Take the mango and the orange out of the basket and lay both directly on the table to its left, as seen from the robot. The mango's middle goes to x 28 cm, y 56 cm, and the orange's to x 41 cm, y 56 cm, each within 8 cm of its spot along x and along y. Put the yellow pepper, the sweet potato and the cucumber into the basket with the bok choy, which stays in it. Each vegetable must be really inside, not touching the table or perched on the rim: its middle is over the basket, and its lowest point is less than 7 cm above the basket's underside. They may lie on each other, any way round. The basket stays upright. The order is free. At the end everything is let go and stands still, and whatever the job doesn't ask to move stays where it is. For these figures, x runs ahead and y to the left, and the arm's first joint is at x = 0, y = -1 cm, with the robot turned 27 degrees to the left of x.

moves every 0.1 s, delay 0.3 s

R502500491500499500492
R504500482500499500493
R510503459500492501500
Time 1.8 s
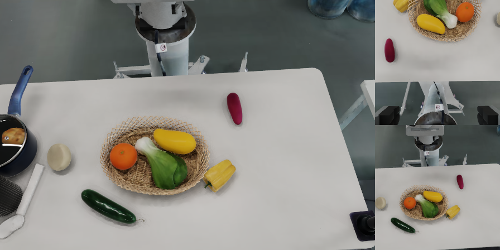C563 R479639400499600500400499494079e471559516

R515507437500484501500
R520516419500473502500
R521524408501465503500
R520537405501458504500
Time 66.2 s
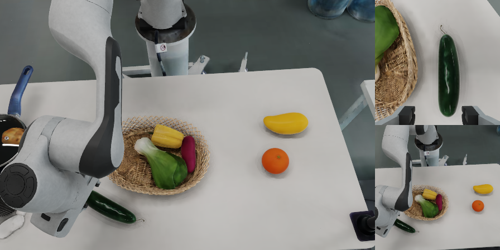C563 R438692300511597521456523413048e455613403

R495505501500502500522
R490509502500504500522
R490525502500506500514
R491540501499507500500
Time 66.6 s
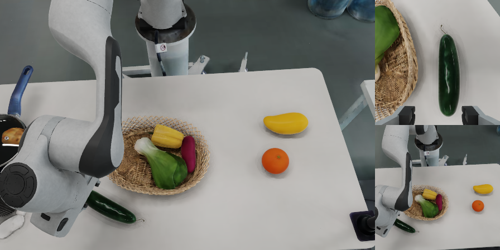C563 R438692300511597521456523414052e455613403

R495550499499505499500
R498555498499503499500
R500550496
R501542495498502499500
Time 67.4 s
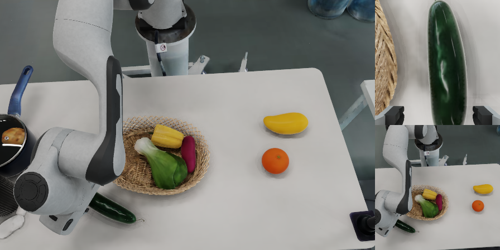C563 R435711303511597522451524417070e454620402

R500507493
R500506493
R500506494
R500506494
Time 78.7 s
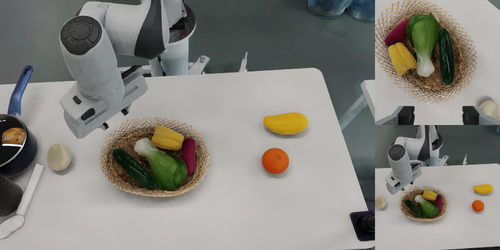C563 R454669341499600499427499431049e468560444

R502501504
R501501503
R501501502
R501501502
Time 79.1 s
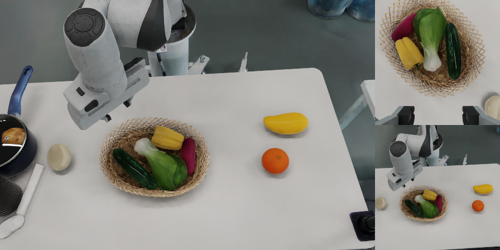C563 R455669346499600501427500431049e469558447

hold
hold
hold
R501499500500500499529
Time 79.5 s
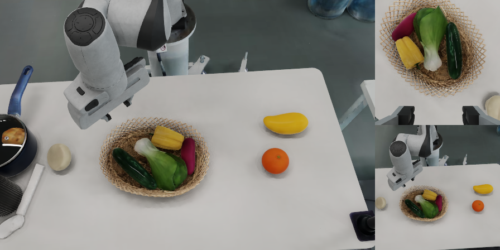C563 R455670346499600501427500431049e469558448

R501500499500500499529
R501500499500500499519
hold
hold
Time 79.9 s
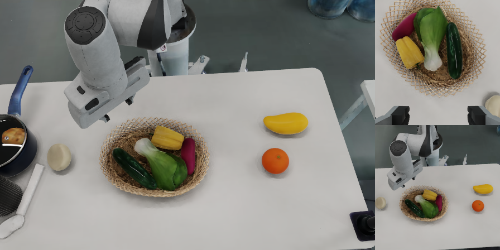C563 R455669347499600500427500432078e469558448

hold
hold
hold
hold
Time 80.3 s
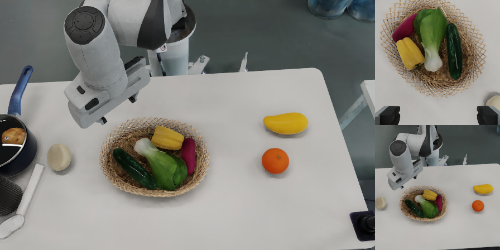C563 R455669347500600500427500432079e469558448

hold
hold
hold
hold
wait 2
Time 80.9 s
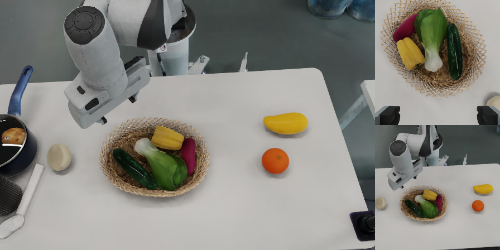C563 R455669347500600500427500431079e469558448

hold
hold
hold
hold
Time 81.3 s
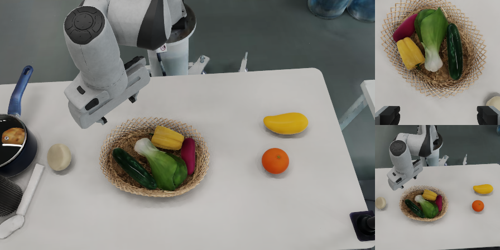C563 R455669347500600500427500431079e469558448

hold
hold
hold
hold
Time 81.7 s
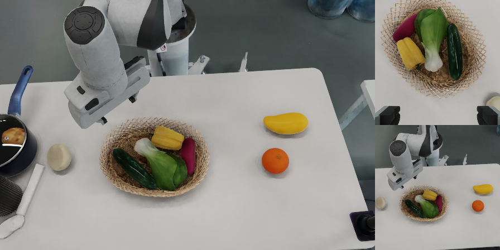C563 R455669347500600500427500431079e469558448

done
